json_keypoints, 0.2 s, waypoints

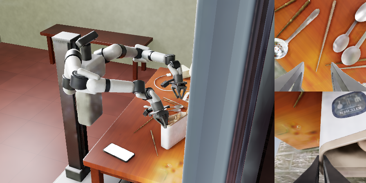R 578 -161 146, 50 -18 -85, 33 94 0, 6. L 533 204 114, 24 -27 -93, -69 63 -36, 41. Base. Camera 1038 -1513 1133, -36 80 -49, 91 42 0
{"right": {"points": [517.9, -140.1, 247.4, 573.7, -173.6, 145.8, 582.4, -149.1, 145.8]}, "left": {"points": [504.2, 236.6, 225.4, 512.3, 223.7, 102.4, 554.6, 185.0, 124.6]}, "base": [0.0, 0.0, 0.000]}

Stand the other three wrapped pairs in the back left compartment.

{"right": {"points": [517.9, -139.9, 247.4, 574.6, -171.0, 145.8, 581.6, -151.3, 145.8]}, "left": {"points": [489.9, 255.1, 209.6, 505.6, 260.5, 85.9, 544.0, 208.5, 107.3]}}
